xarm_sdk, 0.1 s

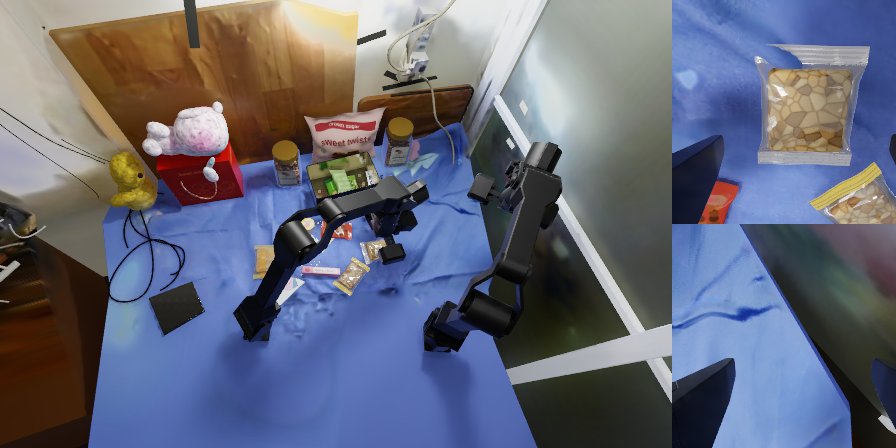R 293 -371 206, 41 -20 -89, -44 -90 0, 69. L 247 -77 58, -1 3 -100, -95 -32 -1, 86. Camera -192 17 963, 47 3 -88, 6 -100 0
right.set_servo_cartesian([292.6, -371.3, 206.0, 179.9, -26.9, -25.9])
right.set_gripper_position(683)
left.set_servo_cartesian([247.1, -77.4, 58.0, -179.7, 2.0, -71.4])
left.set_gripper_position(850)

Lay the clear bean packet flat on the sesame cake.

right.set_servo_cartesian([292.6, -371.3, 206.2, 179.9, -26.9, -25.9])
right.set_gripper_position(681)
left.set_servo_cartesian([245.2, -83.9, 54.8, -180.2, 2.3, -72.2])
left.set_gripper_position(847)
